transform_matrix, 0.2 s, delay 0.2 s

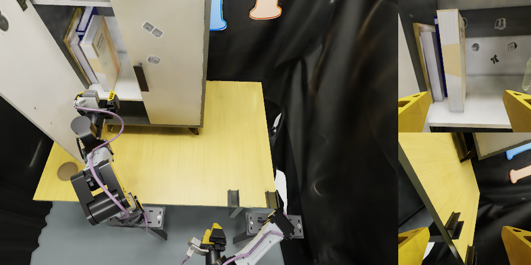R -20 -31 120, 98 6 -20, 21 -29 93, 78. L 375 405 464, 99 6 10, 7 -100 -1, 80. Camera -130 30 1160, 47 1 -88, 6 -100 2
right matrix: 0.000 0.212 0.977 -0.020 0.956 -0.286 0.062 -0.031 0.292 0.935 -0.203 0.120; gripper: 0.078
left matrix: -0.104 0.065 0.992 0.375 -0.019 -0.998 0.064 0.405 0.994 -0.012 0.105 0.464; gripper: 0.080

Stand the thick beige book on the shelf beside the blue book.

right matrix: 0.000 0.213 0.977 -0.020 0.956 -0.286 0.063 -0.031 0.293 0.934 -0.204 0.120
left matrix: -0.100 0.071 0.992 0.375 -0.021 -0.997 0.069 0.405 0.995 -0.013 0.101 0.463
